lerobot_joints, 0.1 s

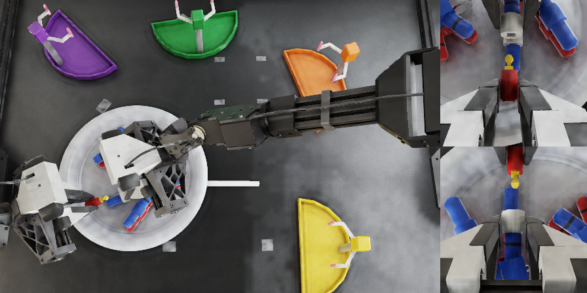R joints -5 39 -5 50 24 -69, -12 156 41, -26 64 -73, 92 39 1, 19. L joints -37 -8 71 82 34 -134, -37 216 44, 26 -59 -77, -92 -40 0, 13. Camera -160 2 802, 28 0 -96, 0 -100 0
{"right_j1.pos": -5.4, "right_j2.pos": 38.6, "right_j3.pos": -5.1, "right_j4.pos": 49.5, "right_j5.pos": 24.1, "right_j6.pos": -69.2, "right_grip.pos": 29, "left_j1.pos": -37.1, "left_j2.pos": -8.1, "left_j3.pos": 71.3, "left_j4.pos": 82.0, "left_j5.pos": 33.8, "left_j6.pos": -134.3, "left_grip.pos": 20}

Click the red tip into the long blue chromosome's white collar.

{"right_j1.pos": -5.5, "right_j2.pos": 39.3, "right_j3.pos": -3.9, "right_j4.pos": 49.2, "right_j5.pos": 24.3, "right_j6.pos": -69.0, "right_grip.pos": 0, "left_j1.pos": -34.7, "left_j2.pos": -6.9, "left_j3.pos": 70.9, "left_j4.pos": 85.9, "left_j5.pos": 32.4, "left_j6.pos": -135.6, "left_grip.pos": 0}
